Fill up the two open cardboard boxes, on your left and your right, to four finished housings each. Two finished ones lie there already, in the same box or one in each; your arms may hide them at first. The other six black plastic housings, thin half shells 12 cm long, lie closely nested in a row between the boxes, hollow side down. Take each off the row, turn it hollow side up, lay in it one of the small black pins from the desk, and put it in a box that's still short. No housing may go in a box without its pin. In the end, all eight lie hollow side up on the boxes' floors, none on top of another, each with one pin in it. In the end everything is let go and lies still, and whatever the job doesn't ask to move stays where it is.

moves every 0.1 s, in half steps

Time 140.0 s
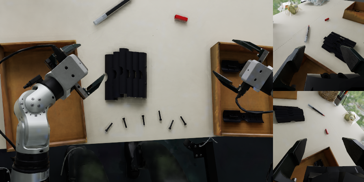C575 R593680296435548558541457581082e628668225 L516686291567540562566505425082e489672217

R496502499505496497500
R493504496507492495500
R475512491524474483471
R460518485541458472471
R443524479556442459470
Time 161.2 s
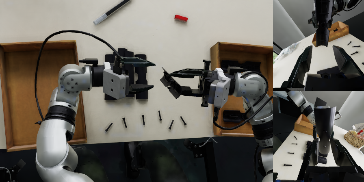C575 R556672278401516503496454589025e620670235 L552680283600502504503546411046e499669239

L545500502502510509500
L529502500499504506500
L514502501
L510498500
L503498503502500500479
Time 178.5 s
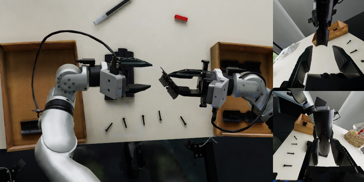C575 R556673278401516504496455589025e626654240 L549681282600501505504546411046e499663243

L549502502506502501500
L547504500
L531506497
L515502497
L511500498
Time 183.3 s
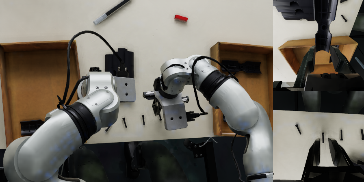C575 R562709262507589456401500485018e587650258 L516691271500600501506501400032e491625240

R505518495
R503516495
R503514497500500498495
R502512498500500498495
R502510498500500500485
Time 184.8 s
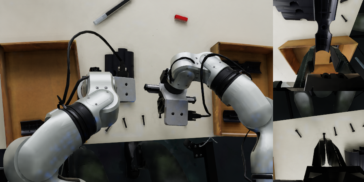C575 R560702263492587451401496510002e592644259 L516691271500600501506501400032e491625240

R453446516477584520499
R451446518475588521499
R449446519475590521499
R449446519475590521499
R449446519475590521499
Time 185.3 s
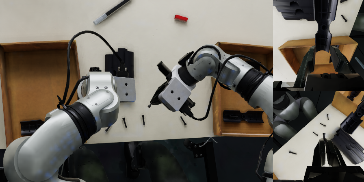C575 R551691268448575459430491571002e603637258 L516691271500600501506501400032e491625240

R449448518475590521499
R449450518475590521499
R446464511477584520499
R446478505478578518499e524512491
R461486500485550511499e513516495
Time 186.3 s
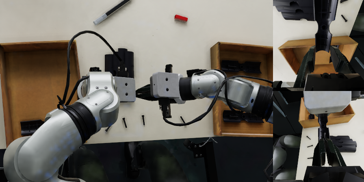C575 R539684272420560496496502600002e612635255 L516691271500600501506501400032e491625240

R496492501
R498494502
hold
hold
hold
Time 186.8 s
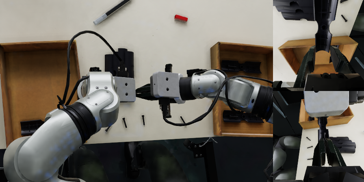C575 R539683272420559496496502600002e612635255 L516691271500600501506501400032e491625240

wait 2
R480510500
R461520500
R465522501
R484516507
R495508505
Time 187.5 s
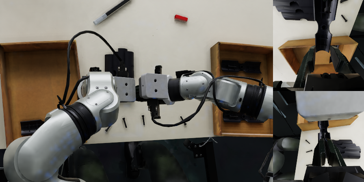C575 R534687271420559496496502600002e608638257 L516691271500600501506501400032e491625240

R496504501
R498502500502498500514
R500502500502498500510
R524486501502498500506
R551470503
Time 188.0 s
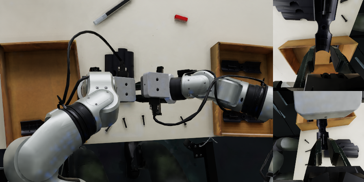C575 R536685273419559497497501600012e609638256 L516691271500600501506501400032e491625240

R560478505524484495514 L490500498
R550498505545468489514 L482500496
R532518511571454483522 L455498492500498502490
R522528519584446480515 L433498487
R515532524589440476508 L402496481499496504490
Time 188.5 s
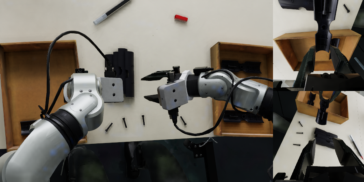C575 R545686276425566503475467591038e614634253 L509690270500600502509502400032e488625236

R515534526590438475500e495512503 L384496477499496504490
R519538533588436472500e493514505 L372494476499494504490
R519538535586434472500 L368496475497496503490
R517536536578430472500 L404514481
R519542533570430470500 L440534485
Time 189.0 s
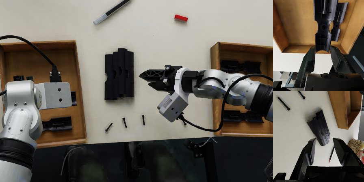C575 R548694282435575513430434526039e611636255 L482689265498600502515502401032e481627221

R508546528550448478500 L475532491
R497546524532468484500 L489518494
R492536517516486493500 L497508495
R495524513507496495500 L497508493
R500512508 L497508493
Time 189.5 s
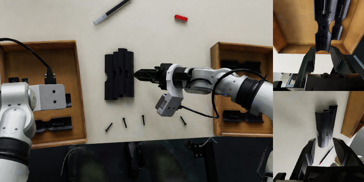C575 R547701286438577515422437499039e605640257 L480692265498600502514502401032e481627221

R501506504 L497506493
R503502503 L499504496
R502502500 L498502498
L500502498
hold
hold
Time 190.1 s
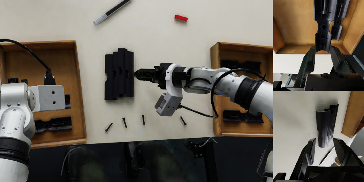C575 R547702286438577515422438499039e604640258 L480693265498600501514501401032e481627222

hold
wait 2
R485518505 L500520500
R469534510500500498500 L500538500
R475534513 L500548502
R490520516 L499546504
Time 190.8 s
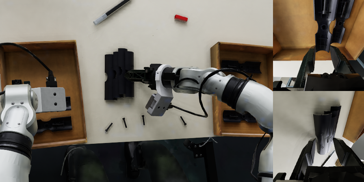C575 R542707286439578514421439498039e600644258 L480699265497600500512500401032e482629225

R499512512 L499542504
R499510506 L497538503
R502512500500502498492 L497530503
R505514497498502498492 L498522502
R505514495498500498492 L498514502
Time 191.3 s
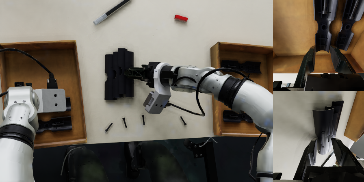C575 R541708288439577516421438499031e598645258 L480707265497600500512501401032e483631229

R505512495 L498510502
R503510495498500498484 L498506502502498500514
R503510495498500498485 L498502500502498500507
R503508495498500498490
R505508497498500498490
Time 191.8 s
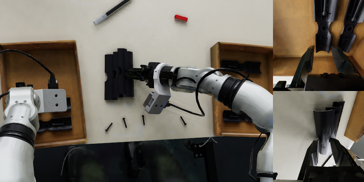C575 R541708288439577516421438498025e598645258 L481708265498600501512501401039e483632229

R505508497498500498490 L497498497
R503506497 L497498497
R503506497
R503506497
R503506497
R503506497
R503506497
R503506497
R503506497
R503506497
R503506497
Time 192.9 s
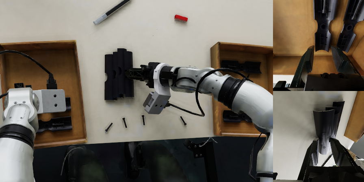C575 R541708288438577516422438498025e599645258 L480708265497600501513502401039e482631228

R503506497
R503506497
R503506497
R503506497
R503506497
R509484496 L508462502502504490500
R518464494 L516424501506506481500
R521440488482508517490 L547406510513514458500
R515420487470518534490 L577414515519524443500
R512408482452526553490 L612438529524528426500
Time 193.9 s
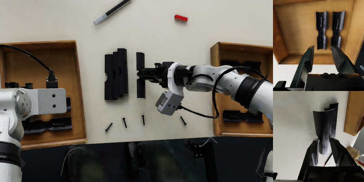C575 R548701285435575511426434512025e606641257 L488693266524597508508507401039e481629221

R508402475441530565490 L635456540531528417500
R507400477432532569490 L647468547532528411506
R510396484430534569490 L647466549534526409506
R511396486428534566490 L643464548535524407506
R513396488429534564490 L638460551537522408500
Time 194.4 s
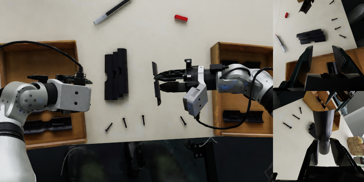C575 R553686279410544499466432565025e618643251 L519689273580559511496524403046e484637231

R512404492432532559490 L638454555539520408500
R512412492437528554490e538506467 L631450555539518408500e563632557
R509438498457520536490e528504475 L610454549533512425500e571618540
R503454507479514522490 L588458548529504441500
R495466511495508513490 L550468533519500469500
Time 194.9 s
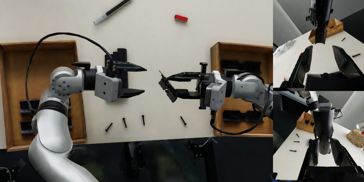C575 R556675276402520501492454589024e624644246 L546683280600507503500542409046e496660243

R499476512498506508490 L522482519509496486500
R499480512501504506490 L500492510504496499500
R500482510503504505490 L503494505
R499482512503504505490
R499482512503504505490
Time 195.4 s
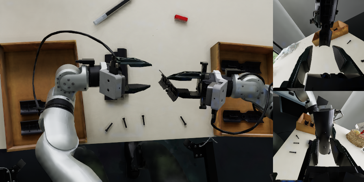C575 R556674277402518502494455589024e624644246 L549681283600501506505546411046e499662244

R500486508503504505490
R501490506
R499494504
hold
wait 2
L524500501502498500500
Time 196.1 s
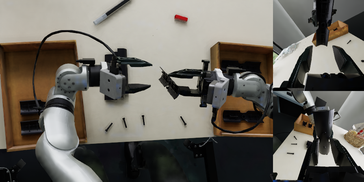C575 R556672278401516504496454589024e624644246 L549681283600501506505546412046e500662244

L549500502504498501500
L546504498
L530506494
L513504499
L509502498
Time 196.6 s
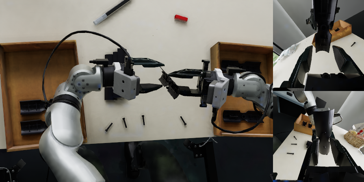C575 R556672278401516504496454589024e624644246 L556681283600501506505548413046e501661246

L504502501500500500477
L502500500500500500476
L502500500500500500487
L502500500500500500492
L500500500500500500492
L500500500500500500492
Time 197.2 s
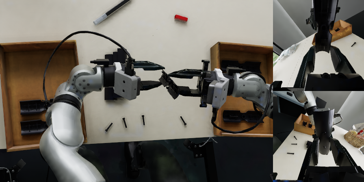C575 R556672278401516504496454589024e624644246 L557681283600501506505548413032e501661246

R500500500500500500514
R502500498500500500513
R522504494504490493508 L480502496495498511490
R539510488507480485500 L457504493493494521490
R548528486517460471500 L449514481483488548490
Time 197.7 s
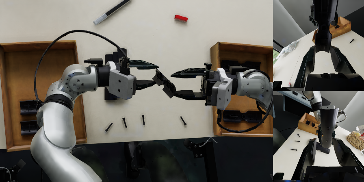C575 R559673276402521495485452586036e623644247 L551681284599511510504547412032e497654245

R544542479523442458500 L453524469475484568490
R540554478528430449494 L456536456467480585490e440378448
R544558477530426445494 L458550448460478590490e461404444
R546560477533424444494 L455546453461476592490
R547560480533424444500 L454534457465478593490
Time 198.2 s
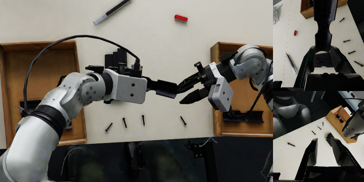C575 R565684269432558455427453549029e613645254 L542684278571569517495529405032e488630237

R550562478533422442495 L440542454463472596490
R552562479534424440500 L434540455463470596490
R554564479534424438500 L438534458465472586490
R556564477534422438500 L438526464471472578490
R548564476526432446500 L452516475480476555490
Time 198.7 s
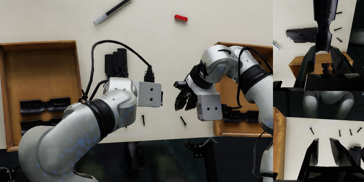C575 R572695264486585449402480492025e602643258 L532690271516598506499506400032e497620244

R545562479522446456500 L466508486488482538490e533504528
R534548487514470472500e483494502 L480504496494488517490e512510513
R524532493509488486500e493494503 L496500499497494505490
R519516498504498491500
R515510499502502492500
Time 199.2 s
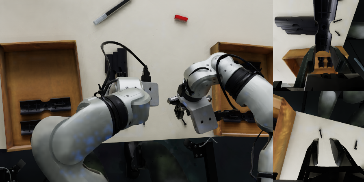C575 R576703261513590458406498467025e598642259 L528691269499600501506501400032e502620247

R512506503501502494500
R511504505
R511504505
R510504502
R508504502
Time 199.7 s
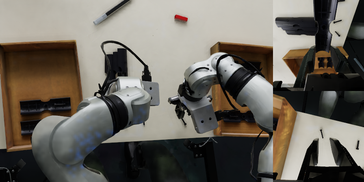C575 R577704261514590458405499468025e598642259 L528691269500600501506501400032e502620247

R506502501
R504502501
hold
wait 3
R504518493500500500493
R507536485500502500493
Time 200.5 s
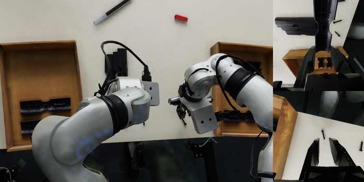C575 R578706260515589457405501469020e598643259 L528691269500600501506501400032e502620247

R505534487
R504522493
R500512498
R498510498
R498508500500500500494
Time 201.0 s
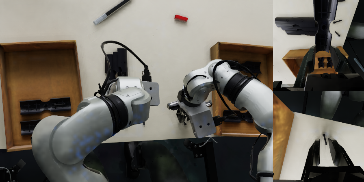C575 R579710258515589458405501469017e600646258 L528691269500600501506501400032e502620247

R496508499500500500494
R496508499500500500485
R497508497500502502487
R493508496
R491508494
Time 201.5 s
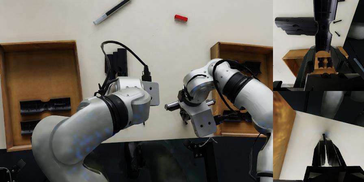C575 R580710259516589458406501467003e600646258 L528691269500600501506501400032e502620247

R493508494
R493508494
R486482497497514503499
R482458498495524505499
R471442502486546509499
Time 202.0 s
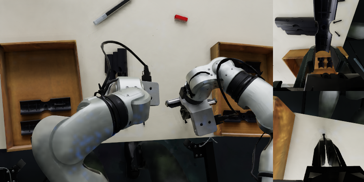C575 R578707260511589456403500476003e601644258 L528691269500600501506501400032e502620247

R462442506481564514499
R452446514476584517499
R449444519475594519499
R444444523473598519499
R442444522473598519499
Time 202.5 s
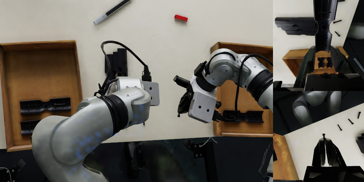C575 R570695263469580449409490540003e608638256 L528691269500600501506501400032e502620247

R440446524473598521499
R442446524473596521499
R442448522473596521499
R444448523471596518499
R442464512471592518499e537490473
